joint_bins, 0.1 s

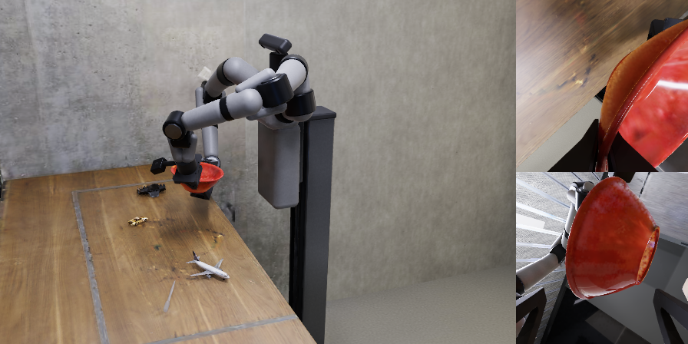R joints -35 63 -98 -108 110 -16 -81, 281 -33 171, 29 80 52, 38 41 -83, 89. L joints -82 52 -84 -100 104 69 -17, 350 110 196, -31 -45 -84, -44 -71 55, 6. Torso joints 706. Base. Camera 768 1703 836, -34 -87 -34, -93 36 0

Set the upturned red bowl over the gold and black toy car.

128 128 128 127 129 128 130 255 126 127 125 128 128 127 127 2 128 128 128 128
